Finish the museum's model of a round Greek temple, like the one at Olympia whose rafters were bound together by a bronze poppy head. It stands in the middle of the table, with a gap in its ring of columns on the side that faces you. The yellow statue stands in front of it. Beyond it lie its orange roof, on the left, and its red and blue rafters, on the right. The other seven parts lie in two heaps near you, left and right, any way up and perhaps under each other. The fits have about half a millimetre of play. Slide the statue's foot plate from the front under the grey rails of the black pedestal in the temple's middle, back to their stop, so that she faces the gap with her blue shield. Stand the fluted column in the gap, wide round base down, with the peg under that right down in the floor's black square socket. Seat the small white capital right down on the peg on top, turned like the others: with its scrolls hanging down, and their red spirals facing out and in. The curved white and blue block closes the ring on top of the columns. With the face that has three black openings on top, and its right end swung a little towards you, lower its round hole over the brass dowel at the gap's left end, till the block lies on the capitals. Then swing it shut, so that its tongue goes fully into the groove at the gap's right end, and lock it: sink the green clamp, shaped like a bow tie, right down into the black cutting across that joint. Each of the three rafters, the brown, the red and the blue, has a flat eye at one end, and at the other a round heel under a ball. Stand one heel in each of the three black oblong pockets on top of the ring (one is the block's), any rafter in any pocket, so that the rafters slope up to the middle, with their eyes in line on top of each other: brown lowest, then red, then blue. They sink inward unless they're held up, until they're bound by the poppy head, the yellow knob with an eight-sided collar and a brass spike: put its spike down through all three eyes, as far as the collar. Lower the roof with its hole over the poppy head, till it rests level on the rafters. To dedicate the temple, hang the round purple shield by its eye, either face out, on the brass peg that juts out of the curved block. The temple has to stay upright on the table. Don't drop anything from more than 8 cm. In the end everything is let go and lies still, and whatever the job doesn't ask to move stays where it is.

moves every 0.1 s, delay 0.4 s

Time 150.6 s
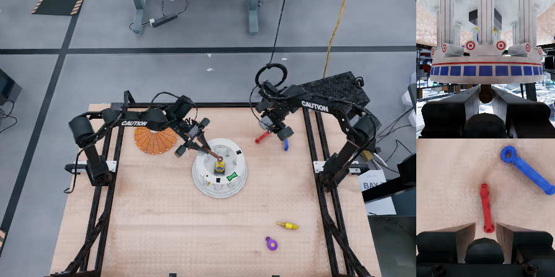C566 R565746373485599495555504416027 L501724340574536443561500579013

R503503503500497500500
R504503502500497499500
R503503502499497499500
R504503503499497500500
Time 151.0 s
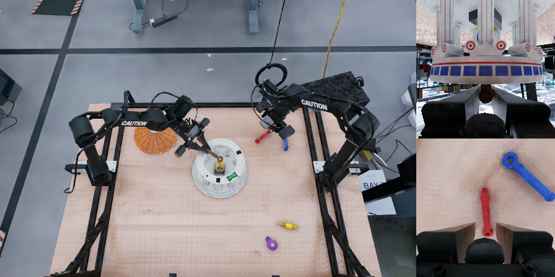C566 R566747374486599493557503418027 L501724340574536443561500579013

R503503503499497500500
R503503502
R502501501
hold
